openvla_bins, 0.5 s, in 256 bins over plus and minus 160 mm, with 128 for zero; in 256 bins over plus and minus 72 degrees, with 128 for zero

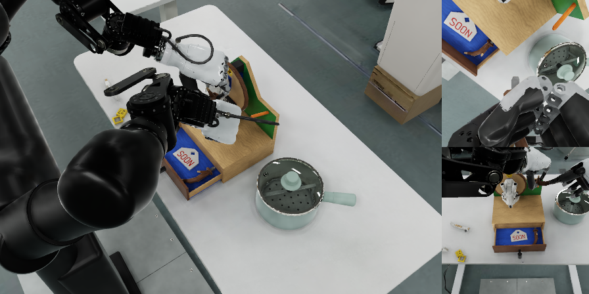R -17 -90 911, -10 -60 79, 86 35 38, 11, tips -66 138 177, -68 167 194, -65 125 143, -84 131 130, -103 137 119. L -17 -109 952, 21 76 62, 97 -10 -21, 13, tips 38 118 194, 42 166 208, 45 124 154, 66 127 145, 87 134 139. Camera 998, 0 -59 -81

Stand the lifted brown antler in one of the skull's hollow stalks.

127 126 128 129 127 127 0 128 128 128 128 128 128 128 128 128 128 128 128 128 128 128 128 128 128 128 128 128 76 128 127 128 128 132 129 128 128 128 128 128 128 128 128 128
